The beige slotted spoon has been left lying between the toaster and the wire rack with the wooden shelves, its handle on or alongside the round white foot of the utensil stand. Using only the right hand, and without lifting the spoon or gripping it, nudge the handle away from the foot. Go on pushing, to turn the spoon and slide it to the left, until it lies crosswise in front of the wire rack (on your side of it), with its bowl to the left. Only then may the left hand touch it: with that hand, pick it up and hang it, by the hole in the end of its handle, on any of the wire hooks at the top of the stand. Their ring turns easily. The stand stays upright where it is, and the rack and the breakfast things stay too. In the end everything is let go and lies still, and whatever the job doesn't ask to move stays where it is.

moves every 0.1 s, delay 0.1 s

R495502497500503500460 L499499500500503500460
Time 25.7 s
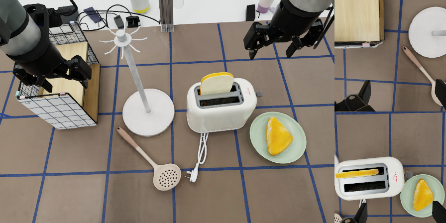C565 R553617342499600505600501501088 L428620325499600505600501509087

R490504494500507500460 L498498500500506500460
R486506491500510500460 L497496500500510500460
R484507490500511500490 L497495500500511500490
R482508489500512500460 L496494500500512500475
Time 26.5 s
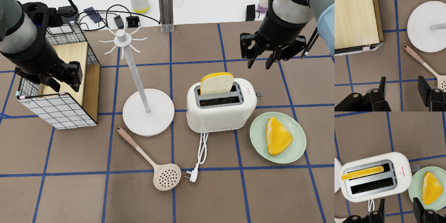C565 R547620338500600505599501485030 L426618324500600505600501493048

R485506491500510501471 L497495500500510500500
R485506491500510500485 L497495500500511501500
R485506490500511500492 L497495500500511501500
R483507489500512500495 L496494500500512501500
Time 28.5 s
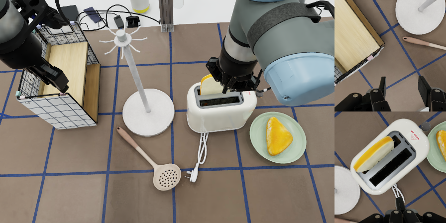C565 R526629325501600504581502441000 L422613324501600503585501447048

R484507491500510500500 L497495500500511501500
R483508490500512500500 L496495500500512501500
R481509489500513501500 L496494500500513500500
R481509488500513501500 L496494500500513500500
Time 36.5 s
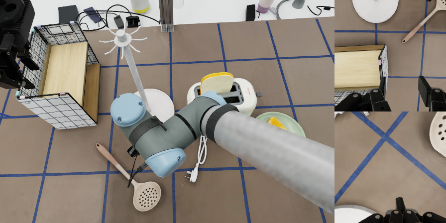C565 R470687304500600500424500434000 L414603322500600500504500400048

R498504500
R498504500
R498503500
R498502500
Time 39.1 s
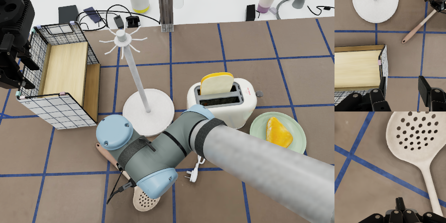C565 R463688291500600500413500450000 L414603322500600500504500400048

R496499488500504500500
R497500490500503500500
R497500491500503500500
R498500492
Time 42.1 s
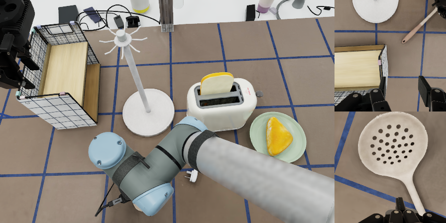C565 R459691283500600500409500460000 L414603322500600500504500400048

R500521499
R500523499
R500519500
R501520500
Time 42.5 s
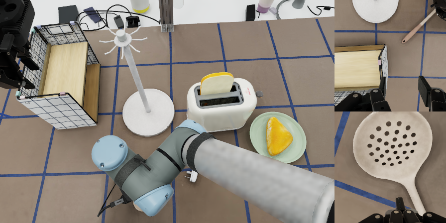C565 R459696282500600500408500460000 L414603322500600500504500400048

R501521500
R501518500
R497513495499502500500
R493509491499504500500
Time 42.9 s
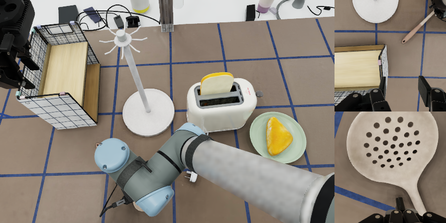C565 R459700282500600500408500460000 L414603322500600500504500400048

R490505486499507500500
R487503483500509500500
R488501485500508500500
R486501485500510500500
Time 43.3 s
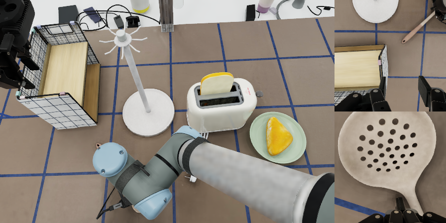C565 R457702279500600500407500464000 L414603322500600500504500400048

R485501486500511500500
R484501485500512500500
R483501484500513500500
R484501485500512500500
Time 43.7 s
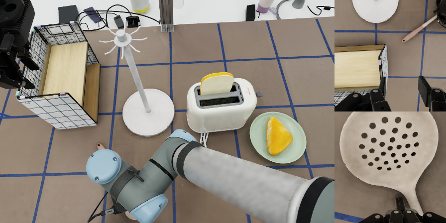C565 R454702276500600500404500473000 L414603322500600500504500400048

R483501486500512500500
R482501487500513500500
R481501487500514500500
R480501486500514500500
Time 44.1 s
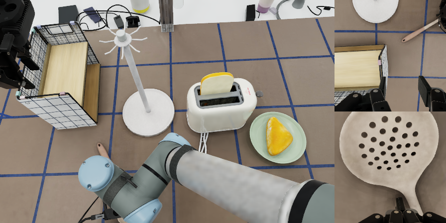C565 R450702272500600500401500483000 L414603322500600500504500400048

R482500488500513500500
R482500488500513500500
R481500489500513500500
R479501490500513500500
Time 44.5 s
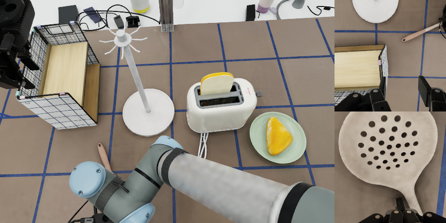C565 R446702269500600500400500494000 L414603322500600500504500400048

R478501490500514500500
R480501491499512500500
R480501492499513500500
R479501492499513500500
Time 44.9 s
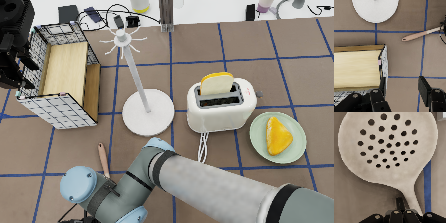C565 R440702266500600500400500507000 L414603322500600500504500400048

R478501493500513500500
R477501493500514500500
R479501494500512500500
R479501495500513500500
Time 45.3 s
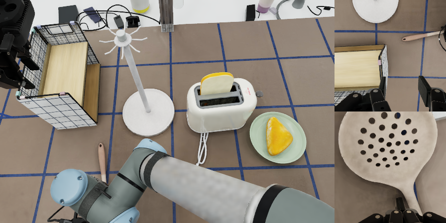C565 R436702265500600500401500516000 L414603322500600500504500400048

R478501496500513500500
R477501496500514500500
R476501496500514500500
R478501497500512499500
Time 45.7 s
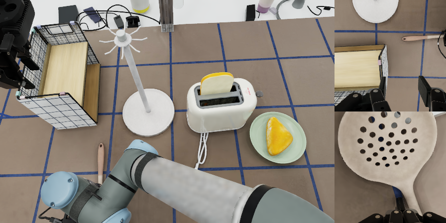C565 R430702263500600500404499528000 L414603322500600500504500400048

R478501498500512499500
R478501499500513499500
R477501501500514500500
R476501501500514500500
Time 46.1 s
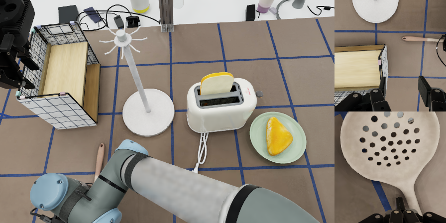C565 R425702263500600500407500537000 L414603322500600500504500400048

R478501501500513500500
R478501502500513500500
R478501503500513500500
R477501504500513500500
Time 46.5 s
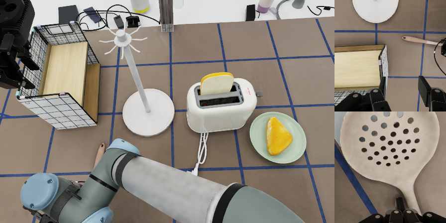C565 R420702263500600500412500547000 L414603322500600500504500400048

R476501504500514500500
R479501504500512500500
R479501505499513500500
R479501506499513500500
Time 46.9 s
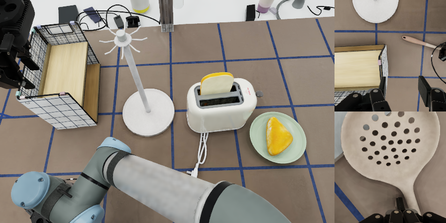C565 R415702264500600501418500557000 L414603322500600500504500400048

R478501507499513500500
R477501508500514500500
R479501507500512500500
R479501508500513500500
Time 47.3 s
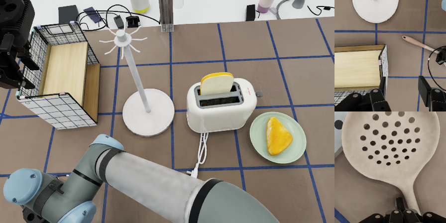C565 R410701265500600500425500566000 L414603322500600500504500400048

R480501509500513500500
R479502510500514499500
R479502511500514499500
R481502510500512499500
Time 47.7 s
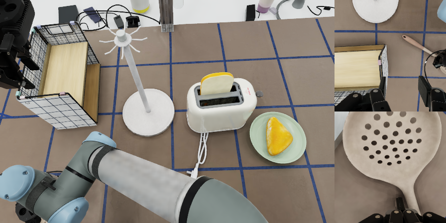C565 R405701267500600500432500574000 L414603322500600500504500400048

R482501512500512500500
R482501513500513500500
R481501514500514500500
R481501515500514500500
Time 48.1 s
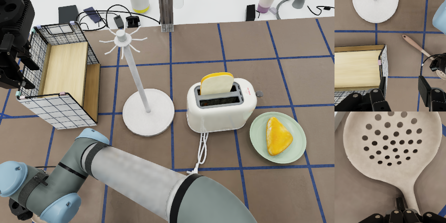C565 R400701270500600500440500580000 L414603322500600500504500400048

R483502514500513500500
R484502515500513500500
R484502516500513500500
R484501517500514500500
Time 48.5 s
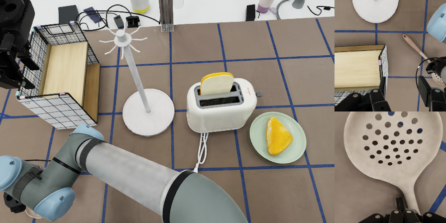C565 R396701273500600500450500586000 L414603322500600500504500400048

R483501518500514500500
R486501516500512500500
R486502517500513500500
R487502518500513499500
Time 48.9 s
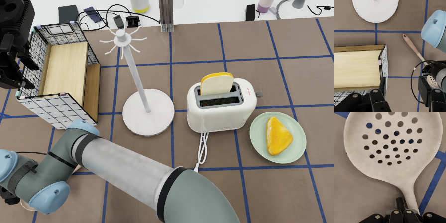C565 R391701277500600500461499592000 L414603322500600500504500400048

R487502520500514499500
R486502521500514499500
R488502519500512500500
R489502519500513500500
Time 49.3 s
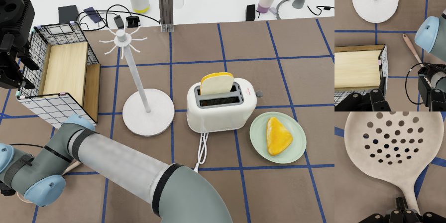C565 R388702282500600500472500596000 L414603322500600500504500400048

R490502520500513500500
R490501521500514500500
R490501523500514500500
R491501520500513500500
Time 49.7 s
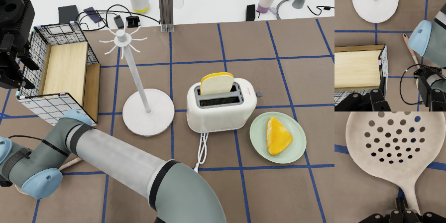C565 R386702286500600501481499598000 L414603322500600500504500400048

R492502521499513500500
R493502521499513500500
R493502523499514500500
R494502524500514500500
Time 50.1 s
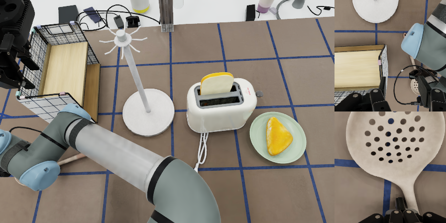C565 R383701291500600500493500600000 L414603322500600500504500400048

R494502521500512500500
R496502521500512500500
R496502520500511499500
R497502520500511499500
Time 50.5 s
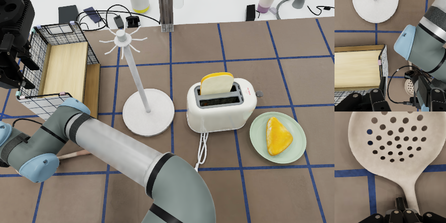C565 R382701296500600500504500600000 L414603322500600500504500400048

R498502519500511499500
R498502516500509500500
R500496510500507500500
R502491503500504500500
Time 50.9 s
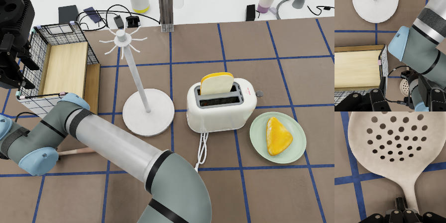C565 R381701300500600500511500599000 L414603322500600500504500400048

R504486498
R504486497
R505483495
R505482493
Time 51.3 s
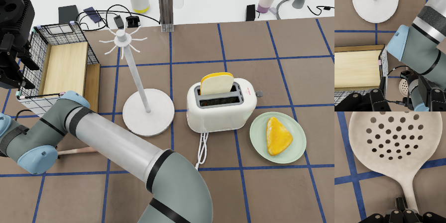C565 R382699300500600500514500599000 L414603322500600500504500400048

R504485494
R503489495
R502493497
R501496499
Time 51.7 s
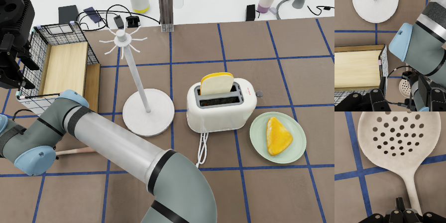C565 R383696298500600500514500599000 L414603322500600500504500400048

R501498499
R500499500
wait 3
R506499500
R511499499
R517499498
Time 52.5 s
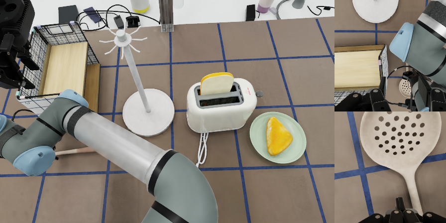C565 R383695298500600500514500599000 L414603322500600500504500400048

R522499498
R524499497
R525500497
R524500497
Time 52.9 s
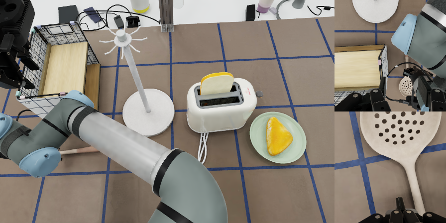C565 R389695297500600500514500599000 L414603322500600500504500400048

R524500497
R524500497
R524500497
R525500497
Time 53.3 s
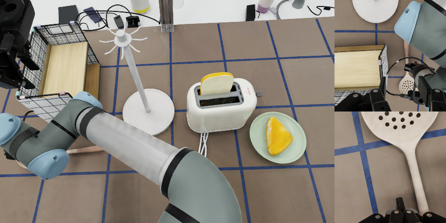C565 R394694296500600500514500599000 L414603322500600500504500400048

R525500497
R525500497
R525499497
R522499497
